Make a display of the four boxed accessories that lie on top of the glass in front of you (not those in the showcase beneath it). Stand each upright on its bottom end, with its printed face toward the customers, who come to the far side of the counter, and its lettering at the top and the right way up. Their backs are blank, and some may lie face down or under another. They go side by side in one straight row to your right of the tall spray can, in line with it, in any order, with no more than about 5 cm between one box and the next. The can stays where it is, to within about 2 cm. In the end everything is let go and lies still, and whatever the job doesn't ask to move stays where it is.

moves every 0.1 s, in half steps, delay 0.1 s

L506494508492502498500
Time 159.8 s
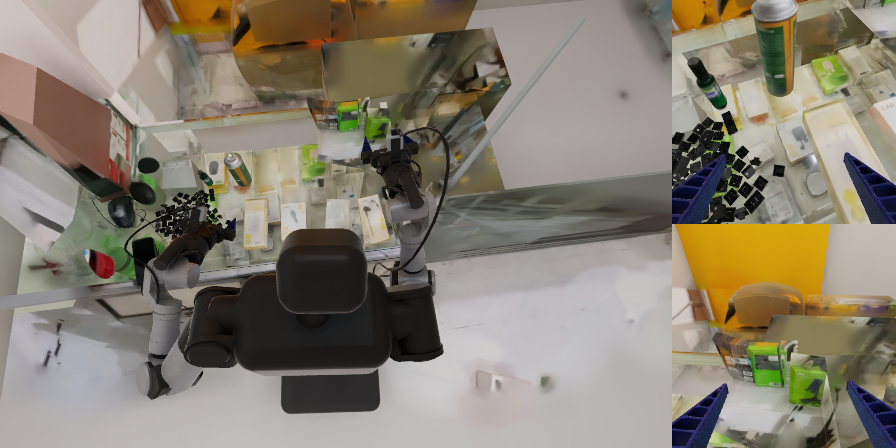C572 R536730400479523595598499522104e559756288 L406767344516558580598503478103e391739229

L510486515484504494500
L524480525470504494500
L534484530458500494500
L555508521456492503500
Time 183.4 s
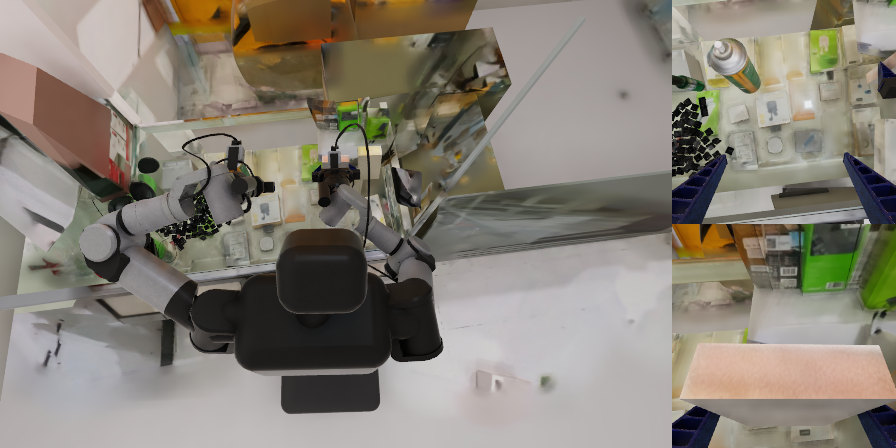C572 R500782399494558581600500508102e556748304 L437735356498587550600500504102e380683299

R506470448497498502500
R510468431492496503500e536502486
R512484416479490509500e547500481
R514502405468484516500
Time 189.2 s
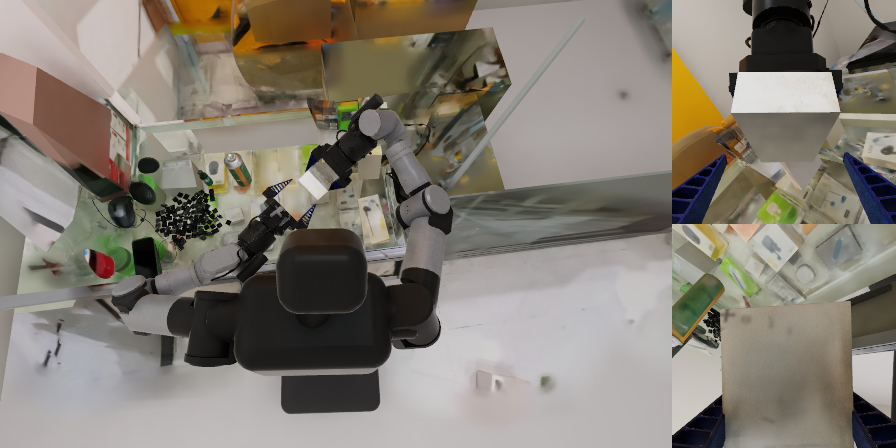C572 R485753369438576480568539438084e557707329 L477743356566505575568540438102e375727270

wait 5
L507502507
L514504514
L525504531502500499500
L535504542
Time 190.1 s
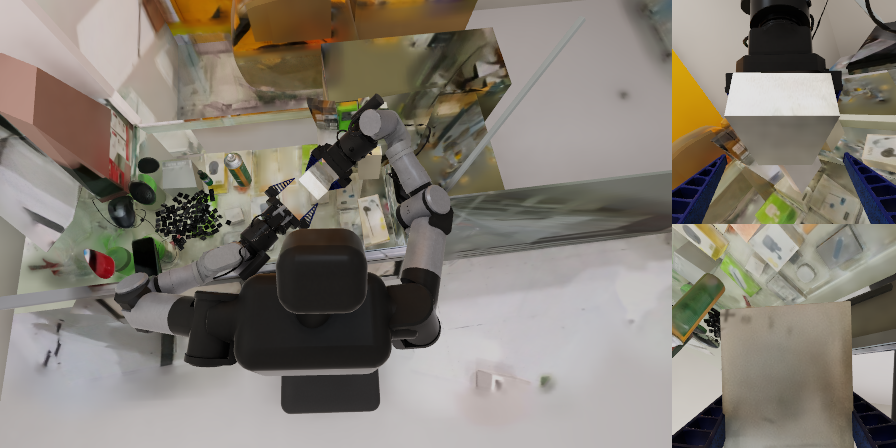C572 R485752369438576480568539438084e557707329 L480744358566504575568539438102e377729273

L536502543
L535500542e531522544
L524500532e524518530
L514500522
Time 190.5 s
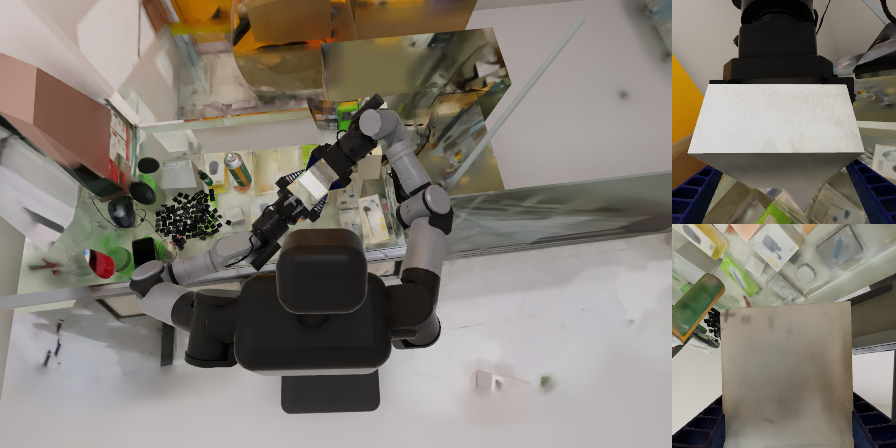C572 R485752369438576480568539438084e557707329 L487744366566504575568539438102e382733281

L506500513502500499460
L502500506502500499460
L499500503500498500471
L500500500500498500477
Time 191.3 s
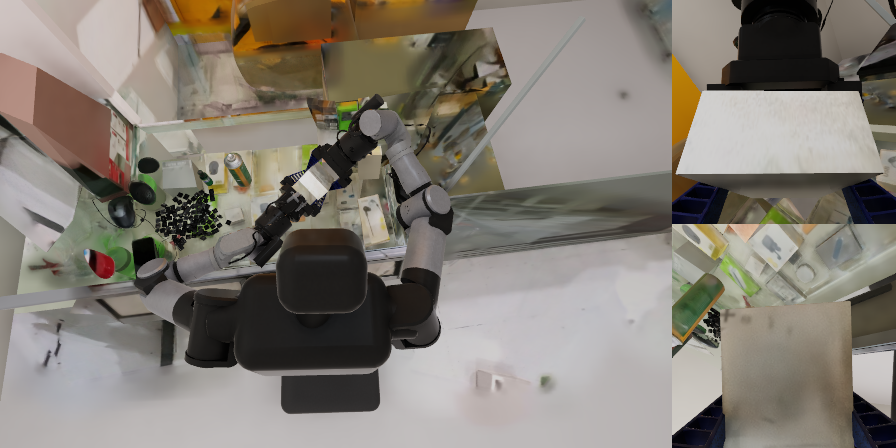C572 R485753369438576480568539438084e557707329 L488744367565504575568539439083e384734283

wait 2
R500498500500500500521
R500498500500500500521
R500500500500500500516
hold
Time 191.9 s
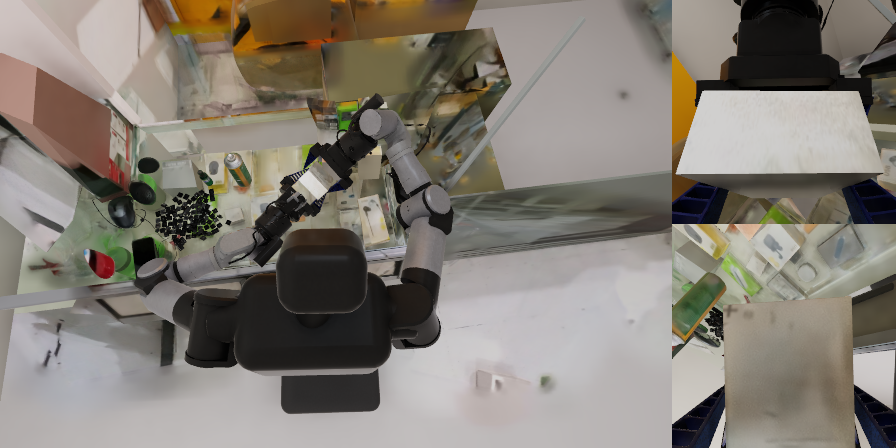C572 R484752369437575480568540438102e557707329 L488745368565504576569539439083e384734283

hold
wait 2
R511492502
R520480506
R538454514
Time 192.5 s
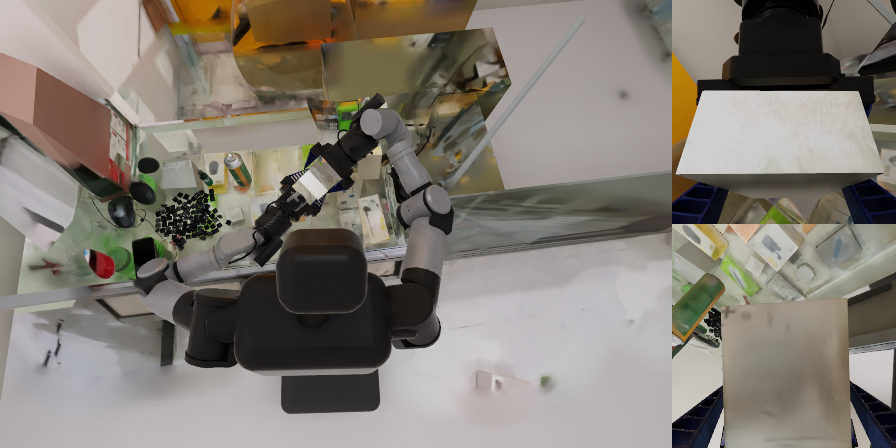C572 R487751369438576480568539438102e558705329 L488744367565504576569539439083e384734283

R552434516 L497500499
R562446510509496496500 L481512508491492497490
R562468500516492492500 L463524517482482495490
R558516476527484482500 L435544529470468491490
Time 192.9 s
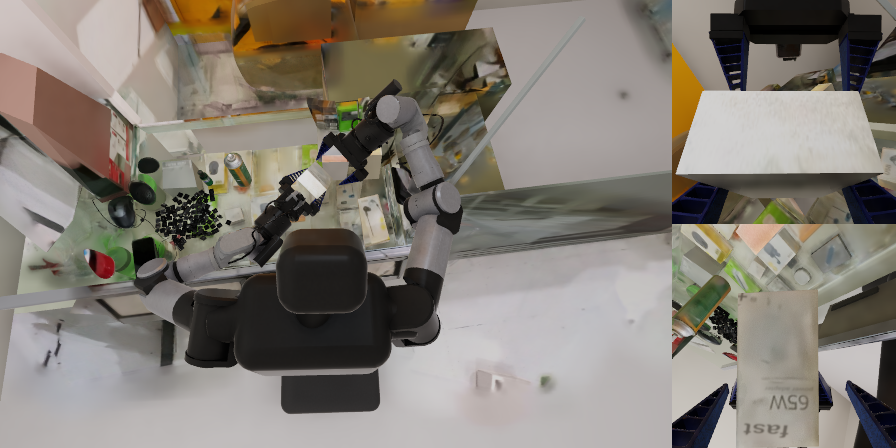C572 R498740371441579483571541442102e565700328 L484747369560507579573534441083e384735282

R555554459535480477500e593510463 L416560536460458486490
R551580443536474471500e590512458 L403566542460450483490
R551590435536470467500 L398566546462444482490
R552594434536466467500 L397562544462446482490
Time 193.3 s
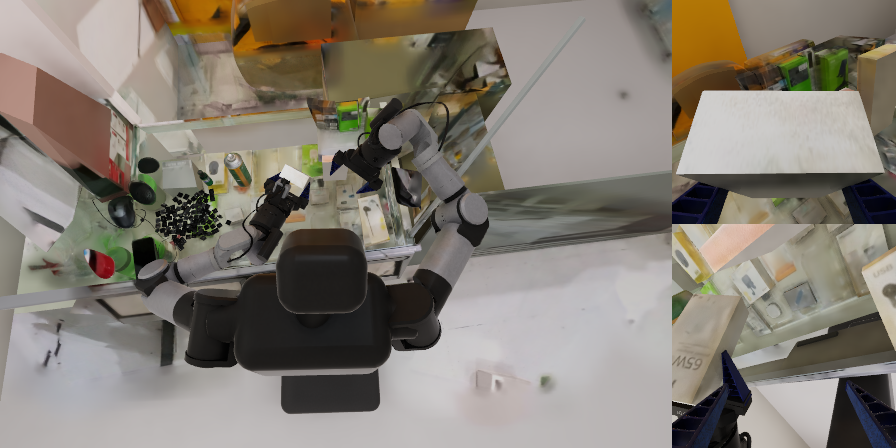C572 R510754362460591498586537465102e581701321 L465761378532528591593509465083e386736283

R560592434535464465500 L400550544464448485490e528522513
R570590435536460464500 L407534544466454491490e529512529
R574586437537458466500 L412528544464460493490
R574576444535460470500 L430526546473470496490
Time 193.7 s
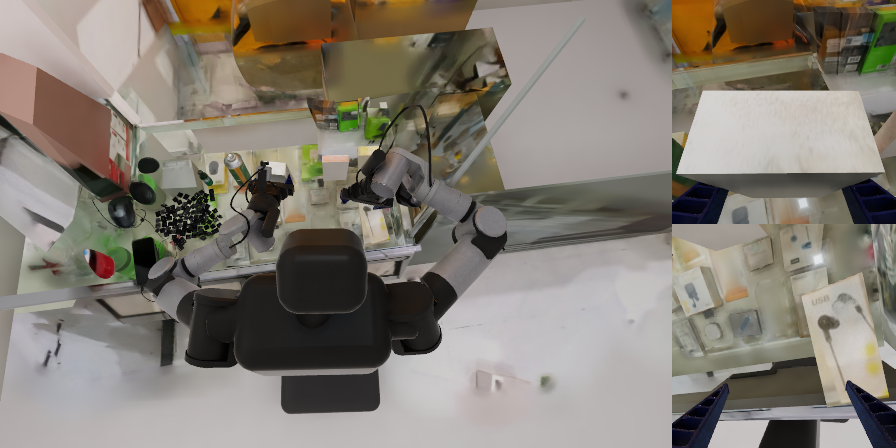C572 R525773352483597518598518498102e592703312 L446771386505552585600496497083e391739287

R567566449531462475500 L449532543482478498490
R548546461521474481500 L474538529490488499490
R530532469510484486500e517516475 L487532523498494501490
R513516487506492494500e507514488 L497528509
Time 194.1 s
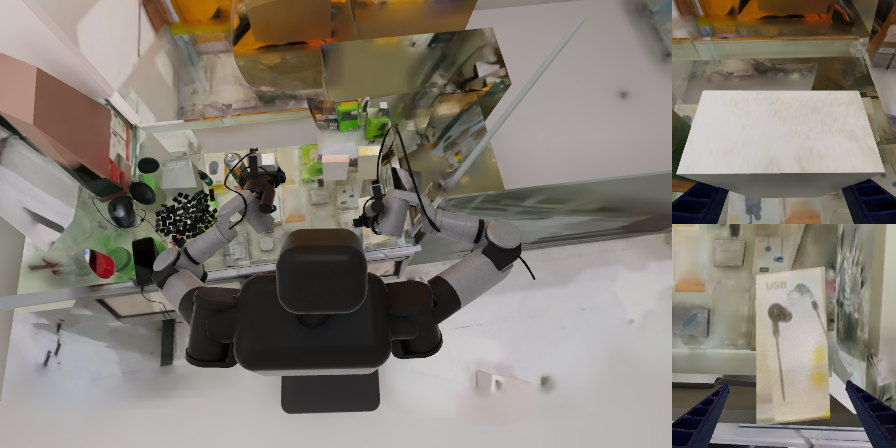C572 R536783345493594533598501519102e600704304 L440777393497558581600495508083e394738292

R503506491 L497520502
L497514499
L496512498
L497508499
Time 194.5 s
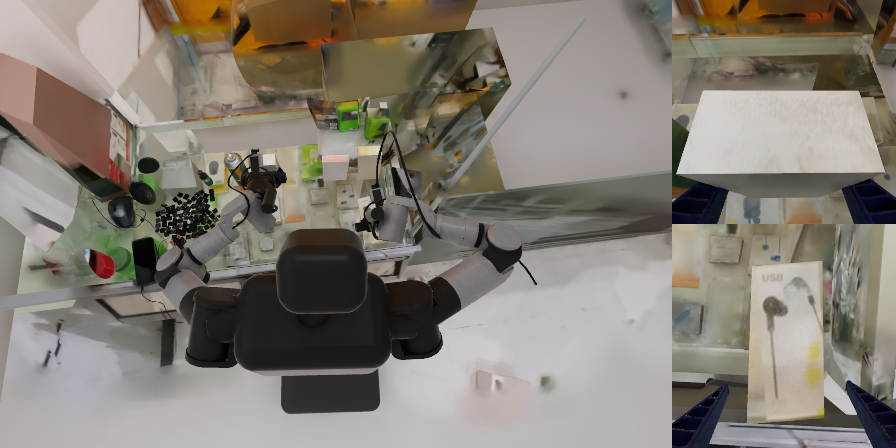C572 R537784344493594533598500521102e600705302 L439779393496558582600495508083e395739292

L499506498
L498506497
L498506497
L498506497
L498506497
L498504497
L498504497
R498504501 L499504498498500501514
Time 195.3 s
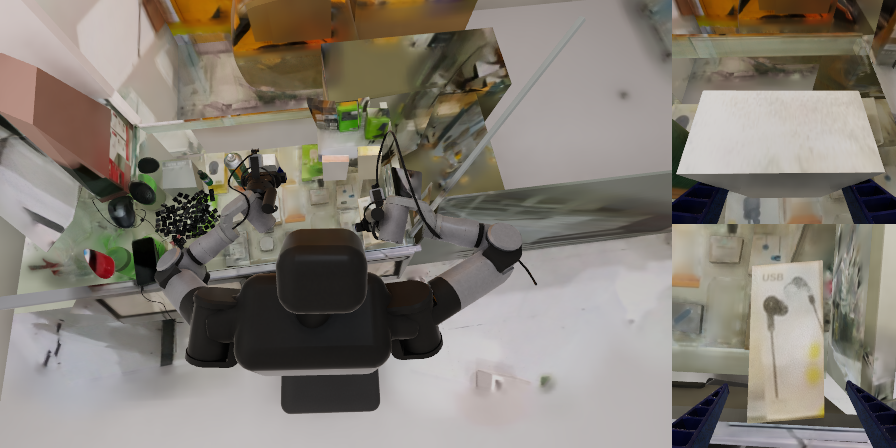C572 R537784344493594533598500521102e600705302 L439779393496558582600495508083e395739292

R499508503 L499504498498500501512
R499516503 L499502498498500501509
R499522503 L500496500
R498532504 L501484487
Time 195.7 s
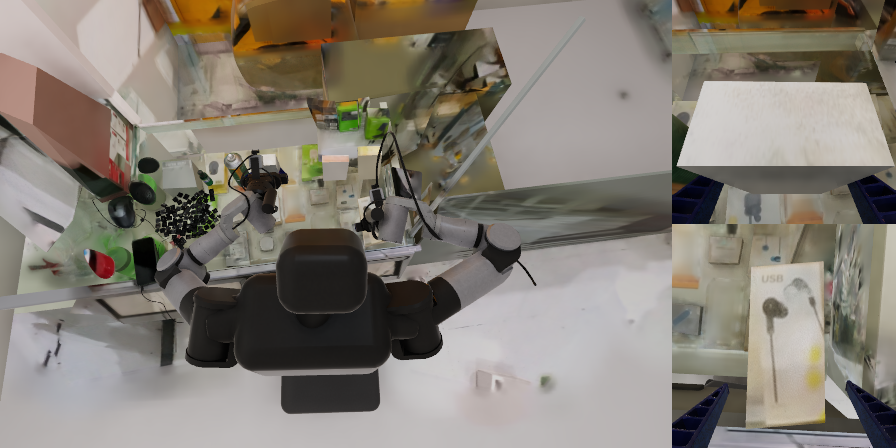C572 R537786345493594533598500521102e600707302 L439780393496559581600496508094e394739292

R497540507 L501474473
R498550508 L505462456
R498558511 L508454442503500498500
R500546507 L508460454
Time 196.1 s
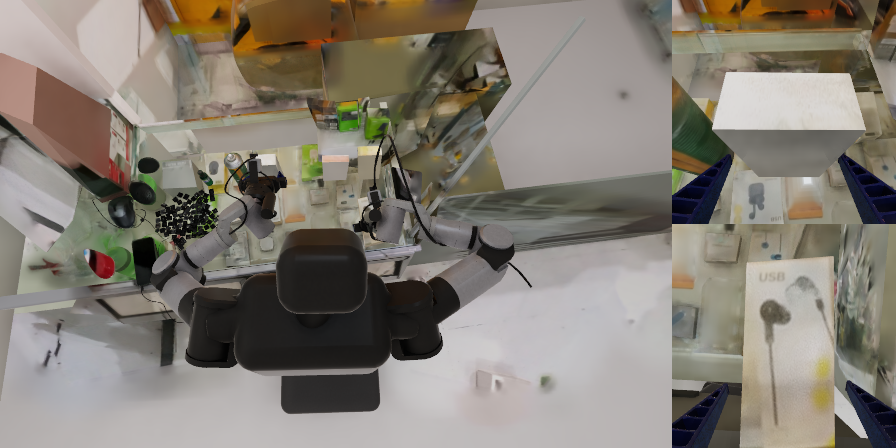C572 R536796347492594534598500521102e598712303 L439774384496558581600496509094e392739289

R501530504 L505474468
R501514504500500500460 L502486484
R500506500500500500460 L502494496
R502502499500500500471
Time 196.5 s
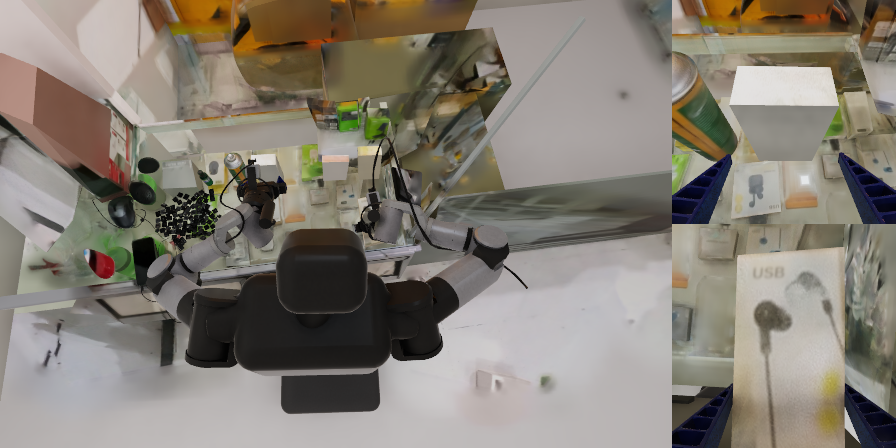C572 R536799348492594533598500521080e597714303 L440771380496558582600495508094e390738287

R502502499500500500481
R500502500499500498481
R499502498499500498481
hold
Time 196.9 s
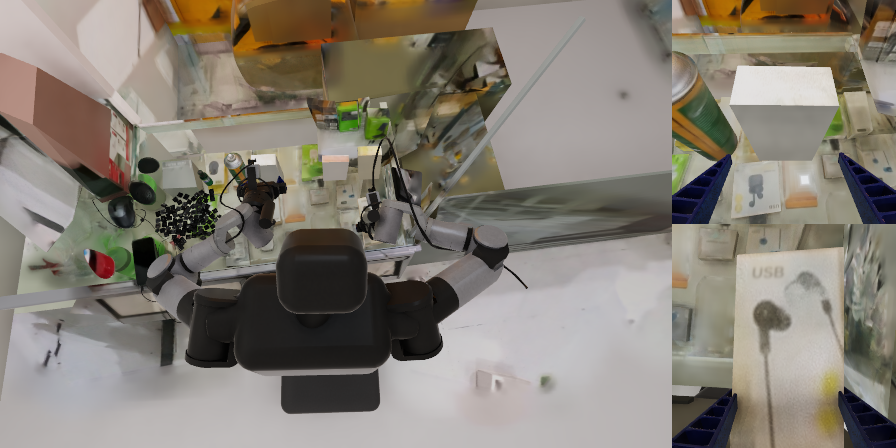C572 R536799348493594533598500521080e597715303 L440771380496558582600495508094e390738287

hold
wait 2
R502492499 L508490494497504495509
R502484499 L519484490493506490509
R497460502501498502490 L540462481488512479505
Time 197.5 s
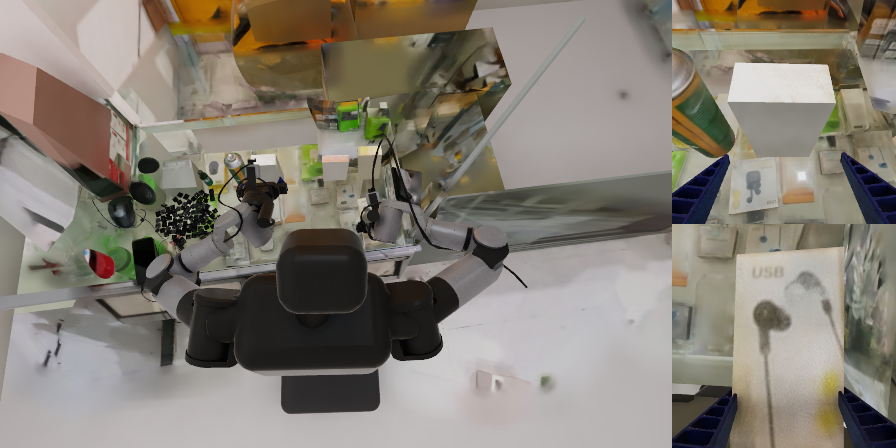C572 R536799347493594532598500521080e598713303 L442769379500560580599491506102e389736288

R489440505502498506490 L558450469485518469500
R468422502500490522490 L573426462481522460500
R450414497499482534490 L585420454473524455500
R429406494496478548490 L590408455471526452500
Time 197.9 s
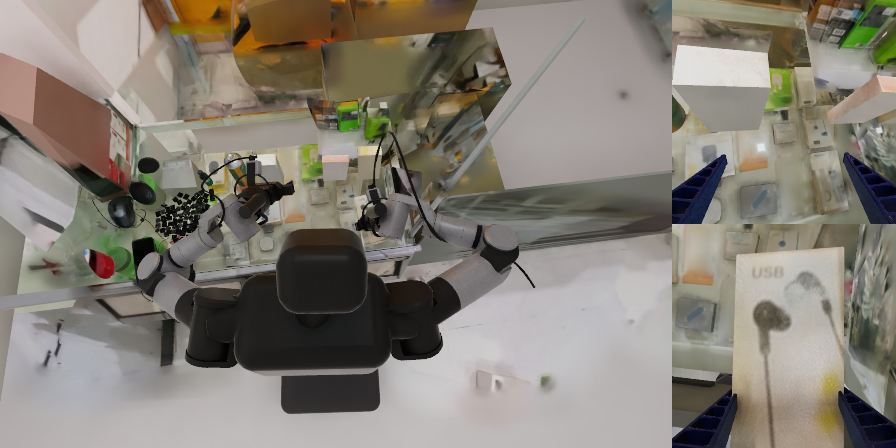C572 R530785346477593529595514528080e601706300 L458757369531569565593463495102e387732291

R412404486491472559490 L594410450466526453500e521490539
R412402491490472564490 L584418457473524451500e528510525
R416404493489472563490e506522484 L579426460481522450500
R431406505487474561490e493552497 L558450469498518446500
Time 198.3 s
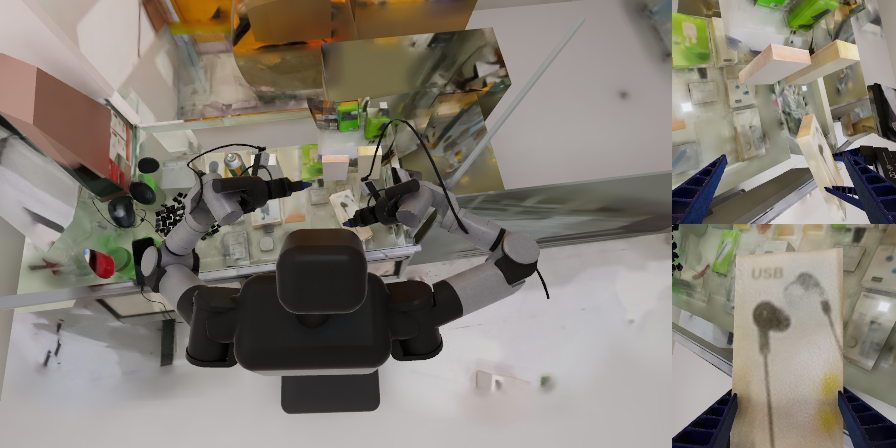C572 R510765340433574510569556545080e605703296 L477740358566563542572432489102e391734292

R441404512489476563490 L543468474512514442500
R465406530489480560490 L530486476520512436500
R478408539490480557490 L523490477528512434500
R485414543490482550490 L515498483521510438500
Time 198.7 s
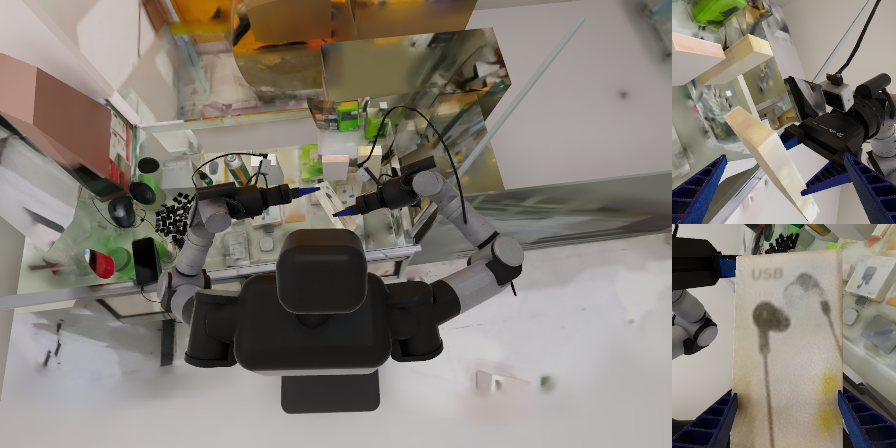C572 R501746343408538489528583548080e599714299 L486733352591518537532411467102e398748279

R489418541489482545490 L513500487517512443500
R492440532493488533490 L508502494511510459500
R494462523497492521490 L504506499503508476500
R499480513499496510490 L500502500502504489500
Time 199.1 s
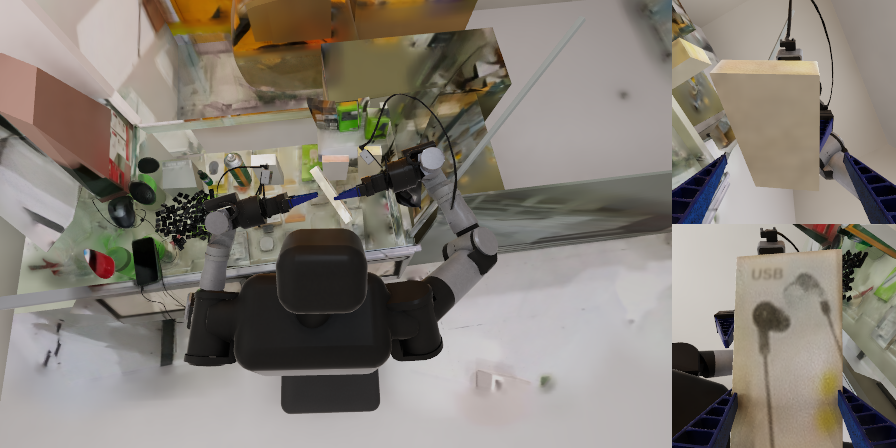C572 R499734348404513477502590544080e590721307 L488732349595486530500410456102e410758269

R500490507
R501494502
R500494500
R501494502
R501494502
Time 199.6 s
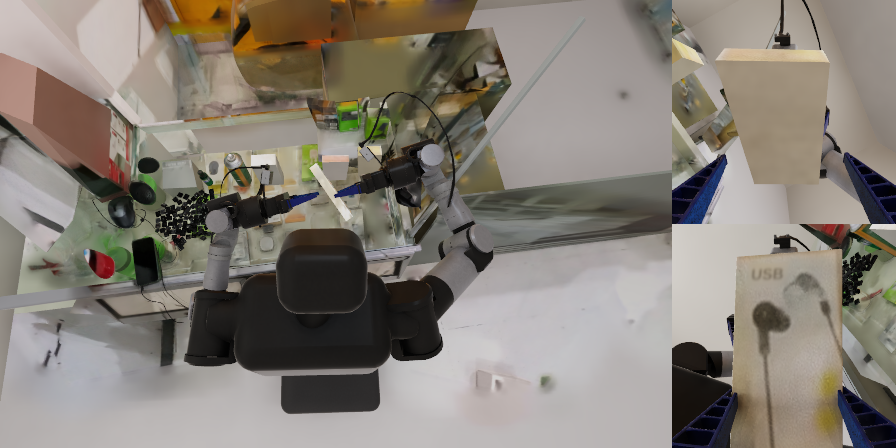C572 R499733349403512477501590544080e588722308 L488732350594484529499410456102e412759269

hold
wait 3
L509500503
L519500504
L536496507499502503500
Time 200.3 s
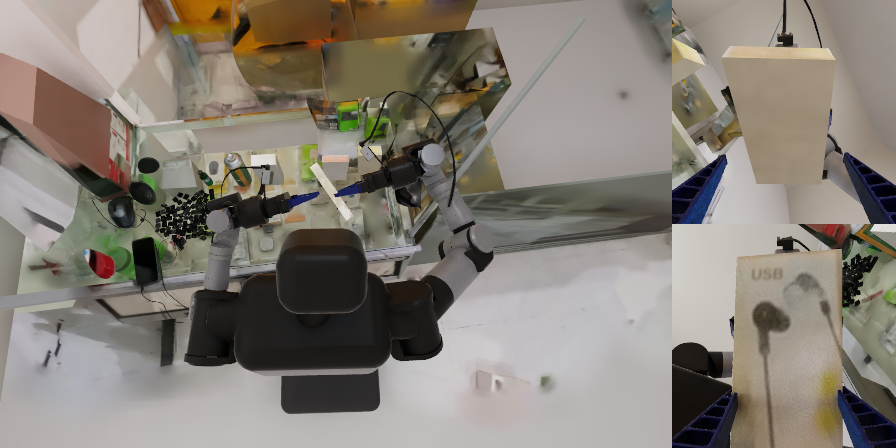C572 R499733349403512477500590544080e588722308 L490733350594485530499410456102e412759270

L548492511e502496525
L551488512
L547492510
L534492509
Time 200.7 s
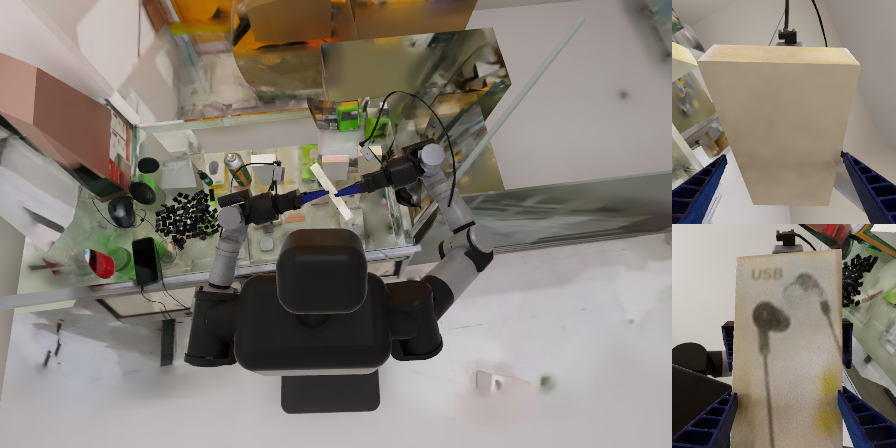C572 R499733349403512477500590544080e588722308 L499731353595486529500410456102e414758274

L523494506
L512498504500500500460e489494509
L506498501500500500460e486494504
L502500499501500502471
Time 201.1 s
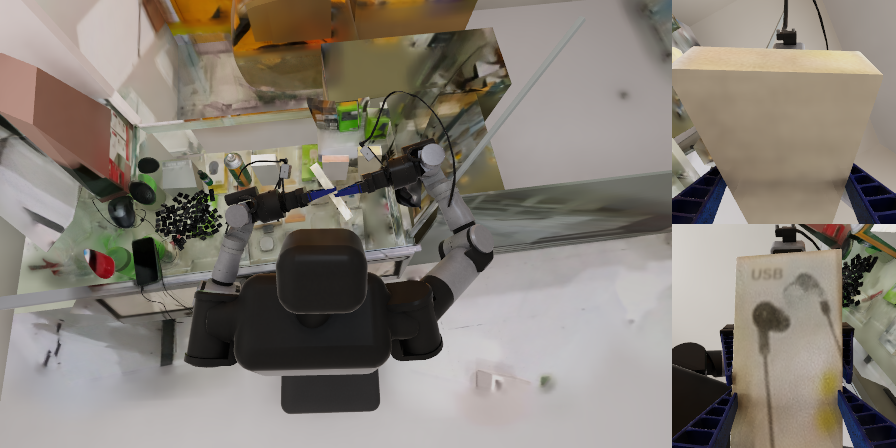C572 R499733349403512477501590544080e588722308 L502731354594485529499410456084e414758276

L502500499501500502476
L502500499501500502477
L502500499501500502477
hold
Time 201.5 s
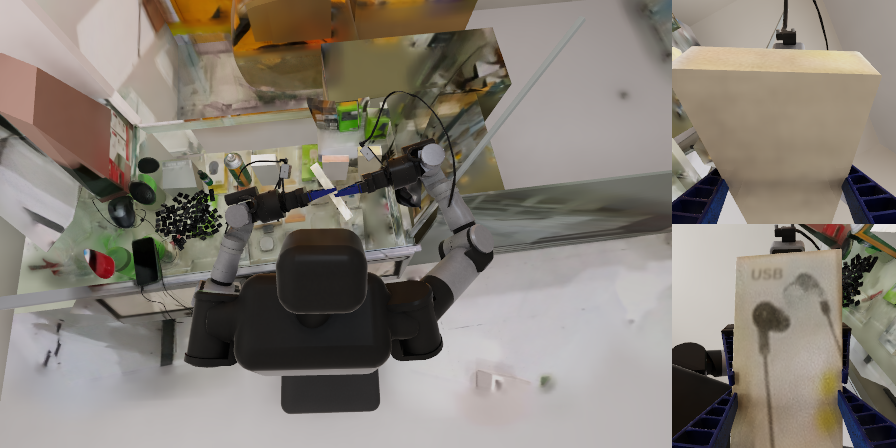C572 R499733349403512477500590544080e588722308 L502730354594485529500410456084e414758276

hold
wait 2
R500500500500500500524
R500500500500500500524
R500500500500500500518
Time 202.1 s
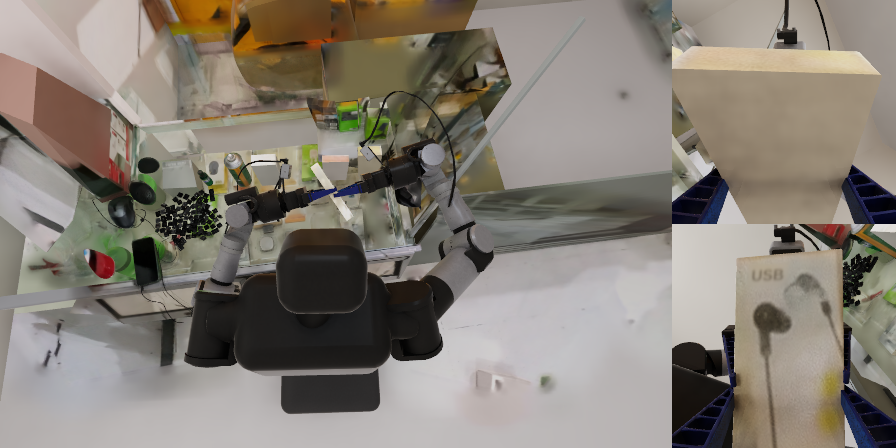C572 R499732349403512477500590544099e588722308 L502731354595486529501410456084e414758276

hold
hold
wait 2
R514500503
R529498507
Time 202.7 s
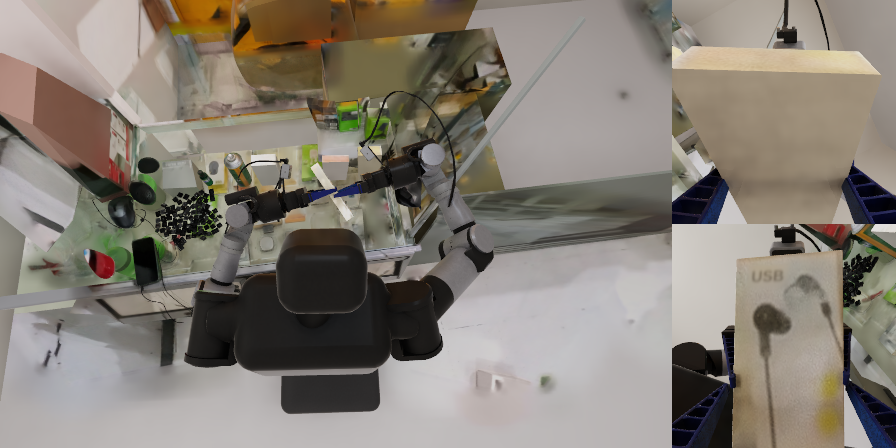C572 R500732349404512477500590544102e589721308 L502731353595486529500410456084e413758276

R556494516501502497500 L494504506499496503490
R573492519502504496500 L491508508499494506490
R566494521506514487500 L475520524499482520490
R552498516506520477500 L460532538498470533490e438476493
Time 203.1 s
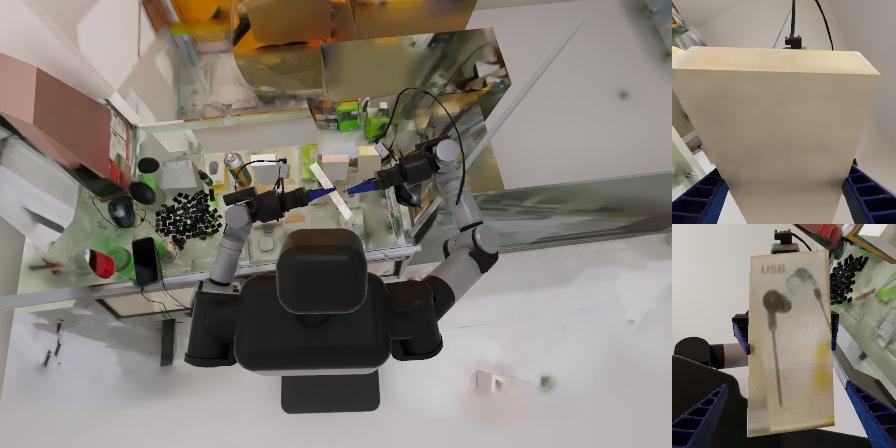C572 R512731353403517481507589546102e593716306 L499733357593494536510410458084e410756276

R530504509508524468500 L445540548496462545490e425464499
R512508504510528465500 L437550553495456554490
R505508497511526462500 L436546556497456557490
R507508496510526460500 L438548558496458560490
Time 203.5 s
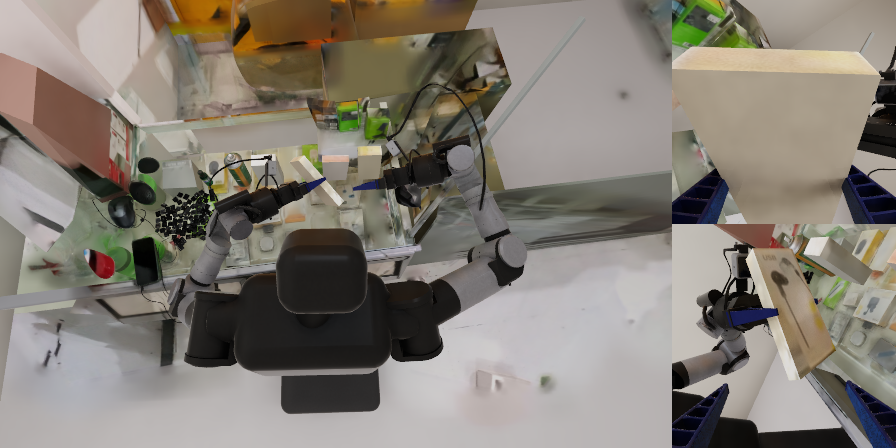C572 R517732355409542503538580546102e603704297 L485745369572529563555421473084e401751278

R506508498511528459500 L446546560504460557490
R505508497512530456500 L456550557512462554490
R506508494511530452500 L470560556522464555490
R507508496512530449500e491446508 L477566556530466557490
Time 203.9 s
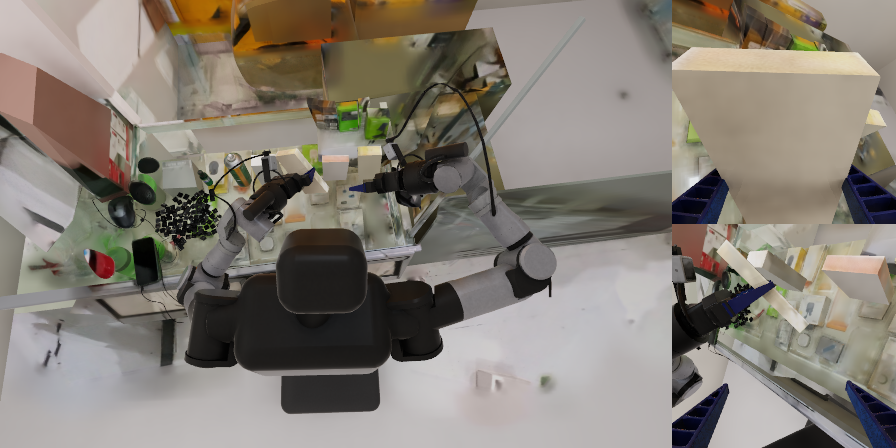C572 R519734356432568527572559537102e607690292 L473756383532544584588454491084e409753284

R506506498511532447500e477476541 L485574550528470553490
R503504498511532447500 L489578548524472551490
R503502501511530447500 L492578539515480538490
R503502501511528447500 L496570534509486525490
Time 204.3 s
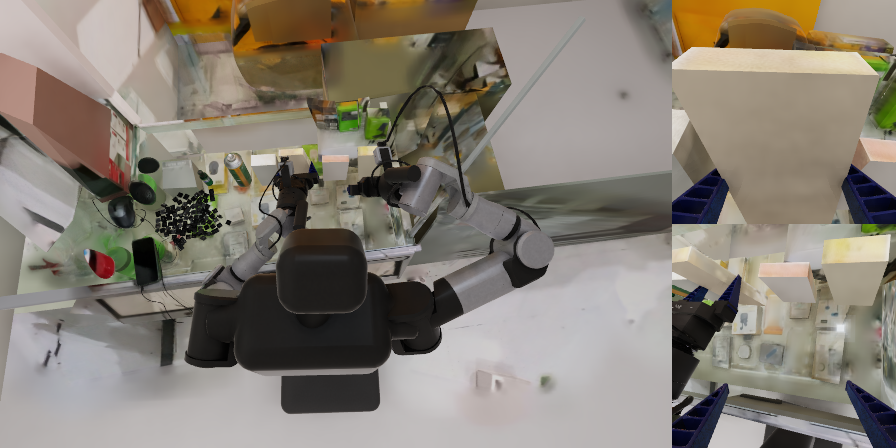C572 R522736357472585545596523516102e600684303 L470769394500532595599488505084e422757284

R503502501507522460500 L494552523504492514490e509492521
R502502499503516469500 L502542513e491488523
R504500502502510484500 L500524507
Re489474502 L503518501
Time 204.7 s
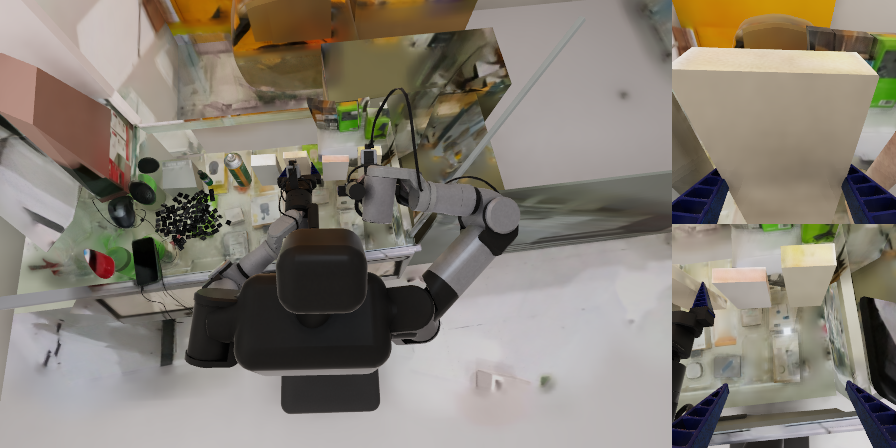C572 R522736356497587550600501504102e587682316 L469778397494530595599493508084e424756287

Re502470492 L500512500
L502510499e489492512
L502506499e489492512
L502506499
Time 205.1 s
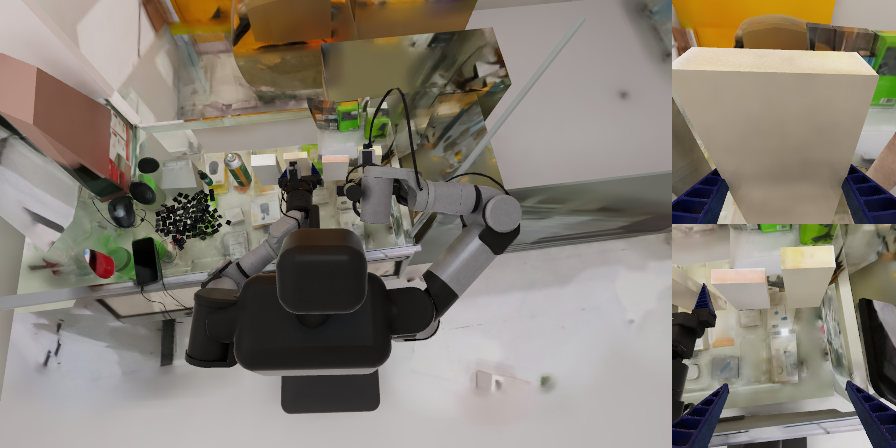C572 R523736357497587550600501504102e587679316 L469779398494530595599493508084e424756288

L501506497
L501506497
L501506497
L501504497
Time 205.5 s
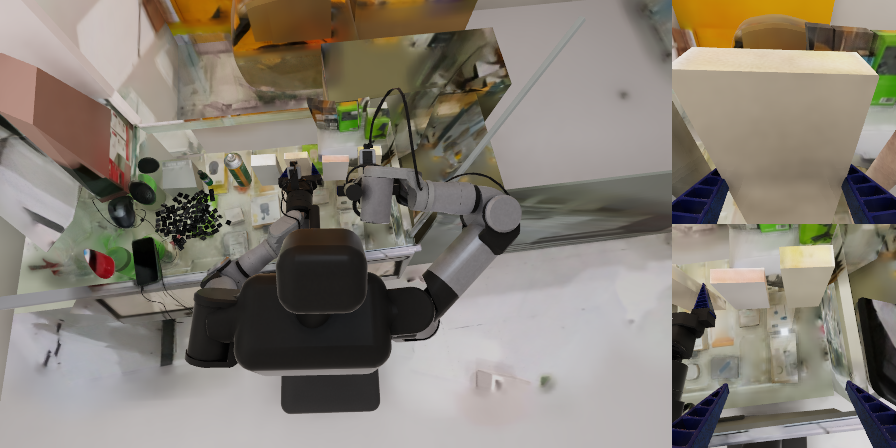C572 R523736357498587550600500504102e587679316 L469779398494530595599493508084e423756288

L501504497
L502504499
L500504500497500499515
L499504498497500499515
L499502498500500500511
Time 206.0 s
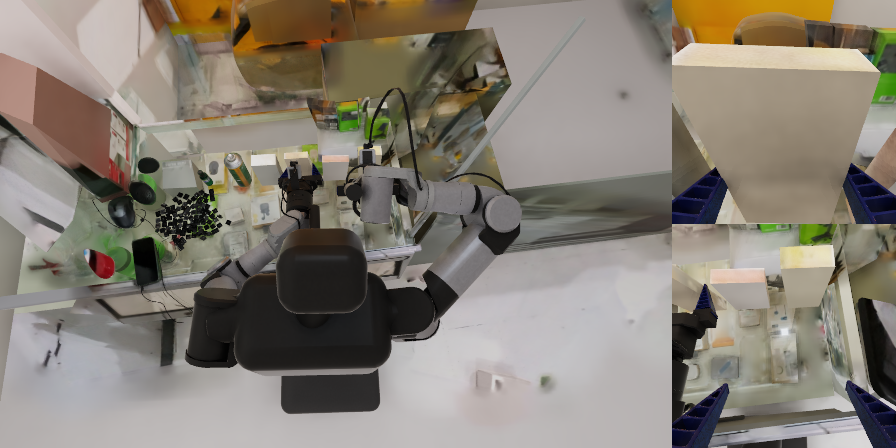C572 R523736357498587550600501504102e587679316 L469780397495531595599493508096e423755288

hold
hold
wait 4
L500496488
L500492478
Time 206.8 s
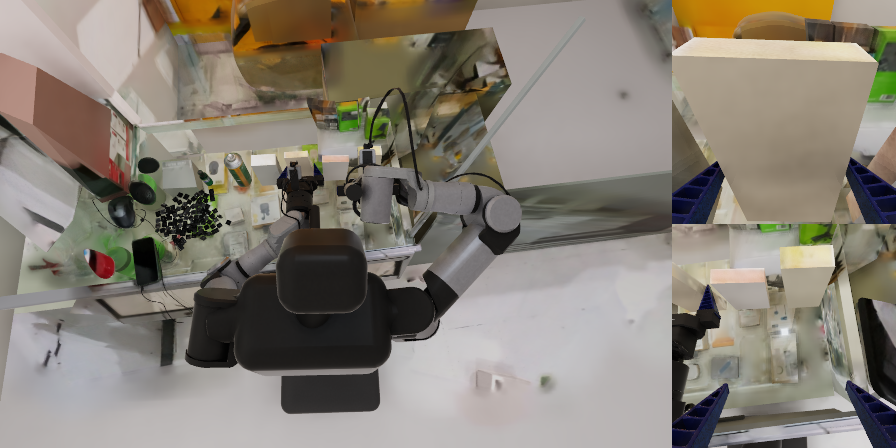C572 R523736357498587550600501504102e587679316 L469780397494531595599493508097e422756287

L504484455e480502487
L506478436e476504478
L511474430
L510476431
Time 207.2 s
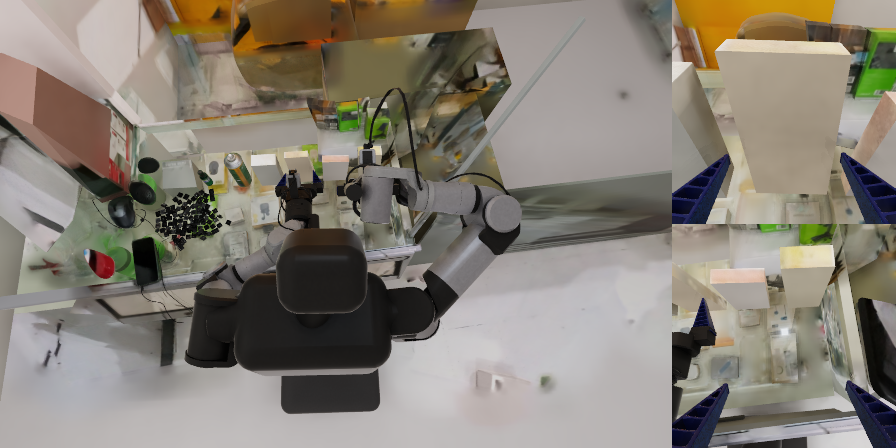C572 R523736357498587550600501504102e587679316 L469776385494531595599494508097e419757284

L506482448
L504490466
L502494484
L501498494
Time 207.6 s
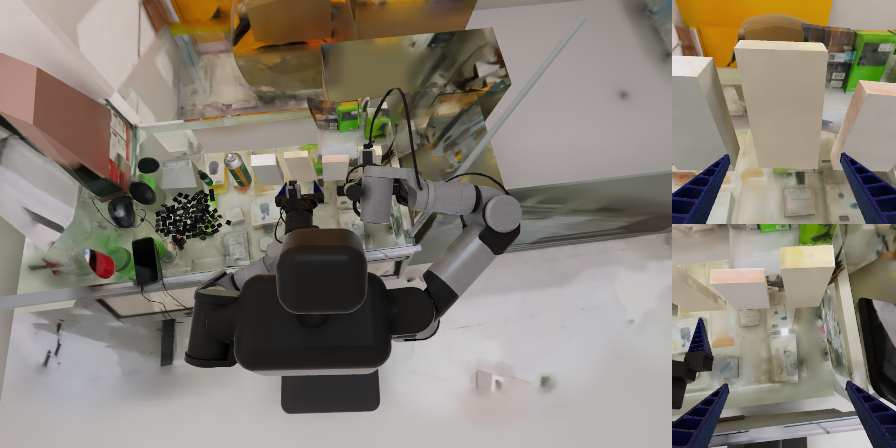C572 R523736357498587550600501504102e587679316 L470773378494531595599493508097e418758279

hold
hold
hold
hold
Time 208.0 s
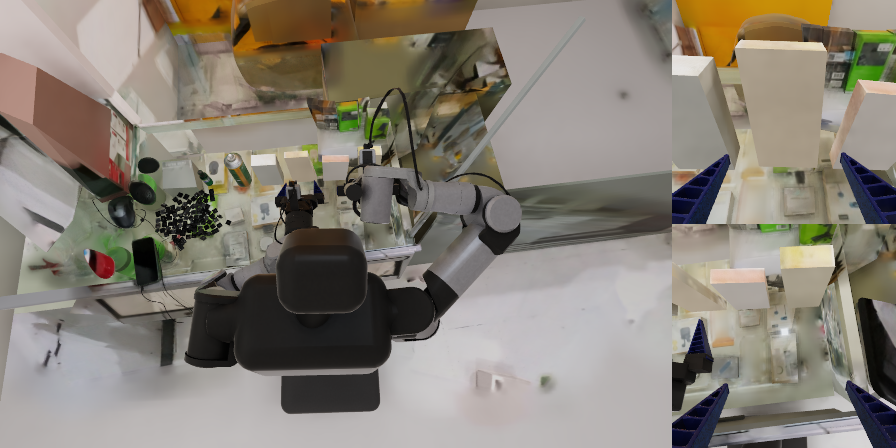C572 R523736357498587550600501504102e587679316 L470773378494531595599493508097e418758279

hold
hold
hold
hold
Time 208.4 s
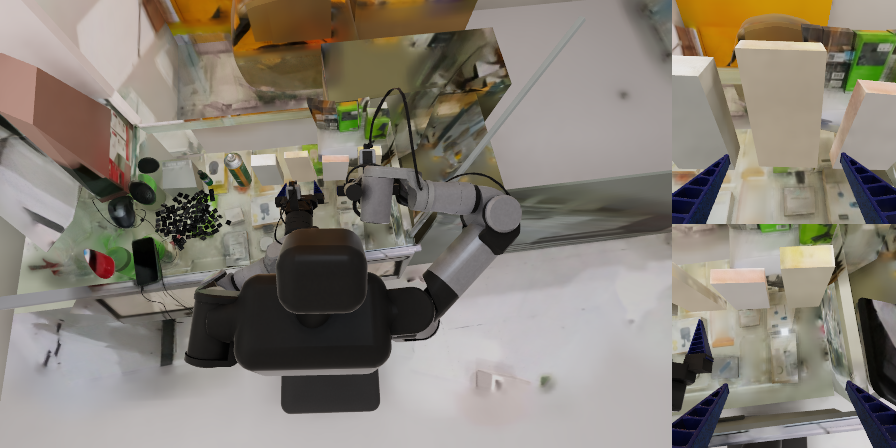C572 R523736357498587550600501504102e587679316 L470773377494531595599493508097e418758279

hold
hold
hold
hold
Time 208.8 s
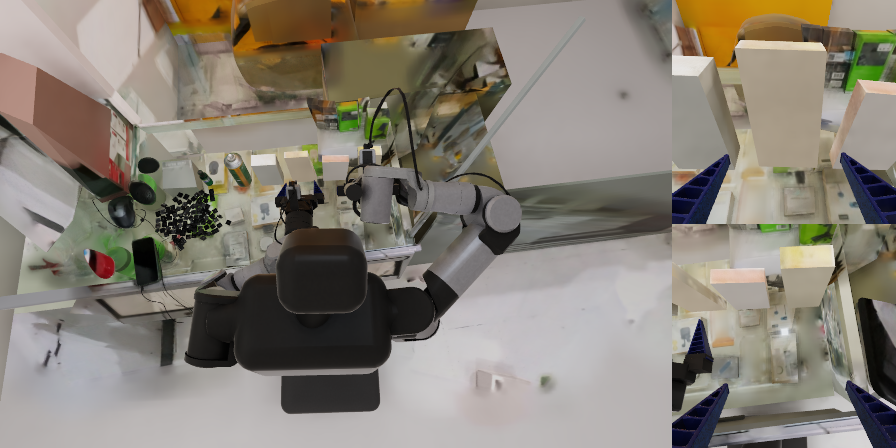C572 R523736357498587550600501504102e587679316 L470773377494531595599493508097e418758279

done
